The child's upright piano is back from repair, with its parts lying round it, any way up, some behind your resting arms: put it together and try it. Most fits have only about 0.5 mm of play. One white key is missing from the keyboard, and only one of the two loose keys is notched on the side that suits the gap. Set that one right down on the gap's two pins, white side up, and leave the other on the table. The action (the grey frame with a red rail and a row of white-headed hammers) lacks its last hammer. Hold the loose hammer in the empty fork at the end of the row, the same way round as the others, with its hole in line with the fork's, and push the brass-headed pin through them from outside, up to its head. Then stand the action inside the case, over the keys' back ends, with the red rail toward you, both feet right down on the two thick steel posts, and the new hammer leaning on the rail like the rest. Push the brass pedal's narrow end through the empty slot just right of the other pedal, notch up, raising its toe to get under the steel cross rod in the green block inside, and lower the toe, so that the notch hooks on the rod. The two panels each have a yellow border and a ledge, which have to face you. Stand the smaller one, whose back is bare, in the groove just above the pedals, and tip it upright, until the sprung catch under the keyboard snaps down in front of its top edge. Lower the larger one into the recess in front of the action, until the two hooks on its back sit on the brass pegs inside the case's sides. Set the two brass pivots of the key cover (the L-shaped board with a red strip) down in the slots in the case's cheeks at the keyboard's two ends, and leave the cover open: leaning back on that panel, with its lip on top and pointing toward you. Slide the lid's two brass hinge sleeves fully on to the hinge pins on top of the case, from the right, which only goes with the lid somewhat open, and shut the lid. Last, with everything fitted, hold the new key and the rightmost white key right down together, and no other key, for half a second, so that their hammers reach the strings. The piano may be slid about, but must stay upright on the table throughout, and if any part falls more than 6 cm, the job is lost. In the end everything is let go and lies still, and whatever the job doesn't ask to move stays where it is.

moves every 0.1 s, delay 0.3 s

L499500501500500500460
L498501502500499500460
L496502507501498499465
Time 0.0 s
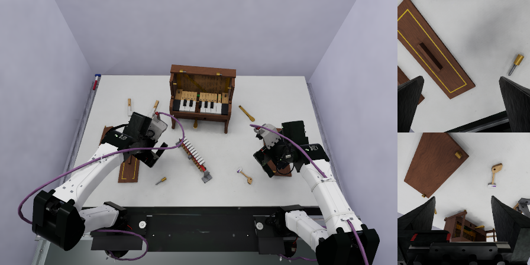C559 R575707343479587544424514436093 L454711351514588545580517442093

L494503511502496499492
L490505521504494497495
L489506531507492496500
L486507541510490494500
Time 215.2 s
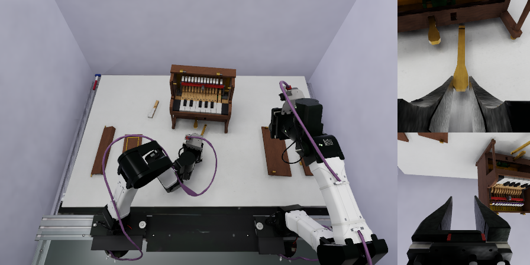C559 R571673363485558580402500482036 L508730377533512594594500467018

L502505510
L502505510
L501505507
L501506506498501502490
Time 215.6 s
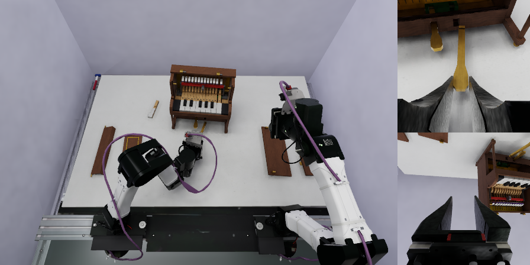C559 R571673363485558580402500482036 L508730380532511594595498468018

L501507506497501502490
L501508507497501503490
L501509507497501503490
L501509505497501502490
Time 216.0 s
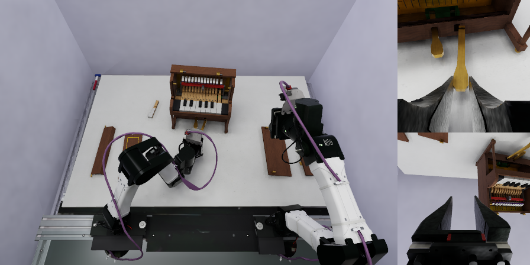C559 R571673363485558580402500482036 L508729383532510594595498468018

L500510502497501503490
L500508501498501502490
L500507500498501502490
L500507500
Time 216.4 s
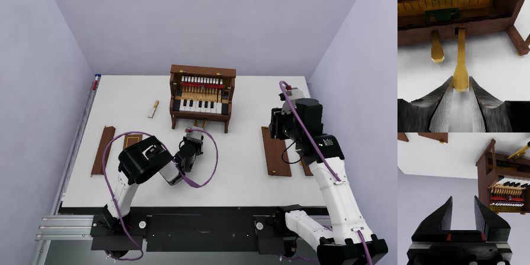C559 R571673363485558580402500482036 L508730385532511594595498468018

L500506500
L500505501
L500504500
L500502500
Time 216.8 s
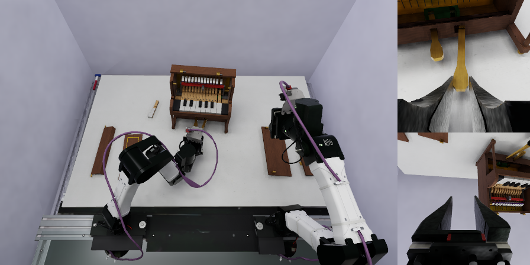C559 R571673363485558580402500482036 L508730385532511594595498468018

hold
hold
hold
hold
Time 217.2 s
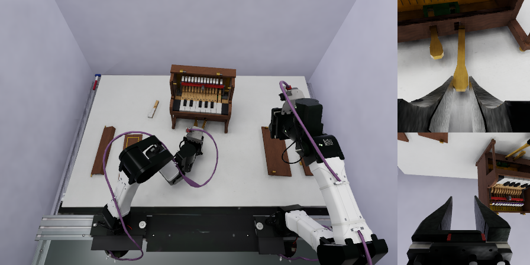C559 R571673363485558580402500482036 L508732385533513594594499467018

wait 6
L502499500
L503499499
L504499500500501500490
L503499501
L502499501
hold
hold
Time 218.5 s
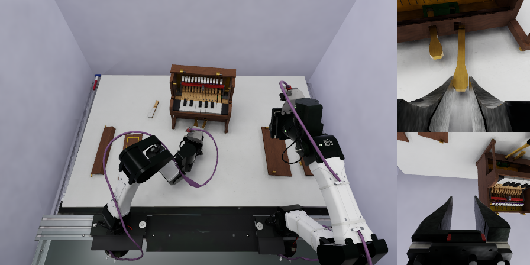C559 R571673363485558580402500482036 L509731385533513594594499467018

hold
hold
hold
hold
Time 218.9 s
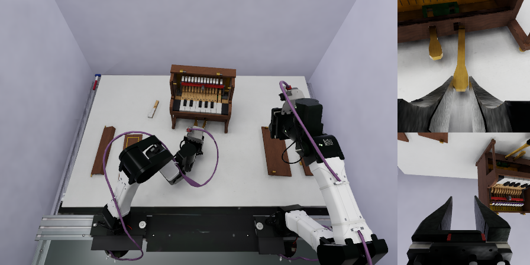C559 R571673363485558580402500482036 L509732385533513594594499467018

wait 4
L499499501
L497499502501499499490
L497499502
L497499502
L497499502
L496499503
L495499504501498499490
L495499504
L495499504
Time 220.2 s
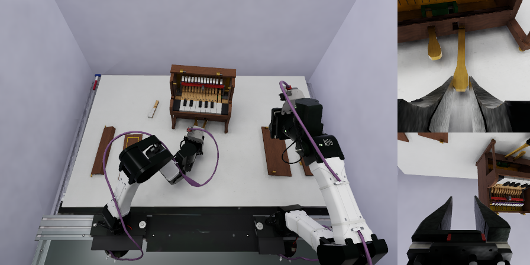C559 R571673363485558580402500482036 L509732385533514593594499467018

L494499504
L494499504
L495499503501498499490
L497499502
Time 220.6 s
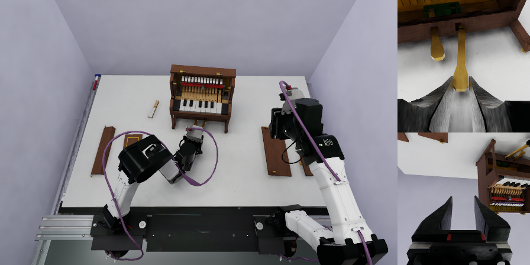C559 R571673363485558580402500482036 L508732386532514594595499467018

L497499502
L497499501
L498499501
L498499501
L498499501
L498500501
L498501501
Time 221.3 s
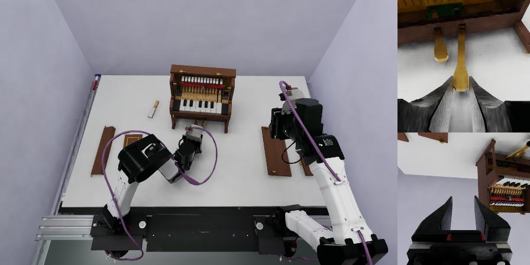C559 R571673363485558580402500482036 L507732387532514594595499468018

L498502500
L498502500
L498502500
L498502500
